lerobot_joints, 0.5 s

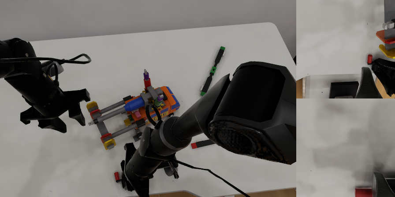R joints 54 142 -68 65 13 70, 192 55 16, -6 34 -94, -98 -19 -1, 23. L joints -17 108 -60 -18 44 -14, 296 165 179, -9 -24 -97, 17 -96 22, 39. Camera 19 24 718, 51 -6 -86, -11 -99 0
{"right_j1.pos": 54.0, "right_j2.pos": 141.7, "right_j3.pos": -68.3, "right_j4.pos": 64.8, "right_j5.pos": 12.8, "right_j6.pos": 69.6, "right_grip.pos": 23, "left_j1.pos": -17.5, "left_j2.pos": 108.1, "left_j3.pos": -59.6, "left_j4.pos": -17.7, "left_j5.pos": 44.1, "left_j6.pos": -13.7, "left_grip.pos": 39}

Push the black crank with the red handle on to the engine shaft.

{"right_j1.pos": 54.1, "right_j2.pos": 135.3, "right_j3.pos": -66.0, "right_j4.pos": 50.5, "right_j5.pos": 15.0, "right_j6.pos": 84.5, "right_grip.pos": 13, "left_j1.pos": -17.5, "left_j2.pos": 108.1, "left_j3.pos": -59.6, "left_j4.pos": -17.7, "left_j5.pos": 44.1, "left_j6.pos": -13.7, "left_grip.pos": 39}
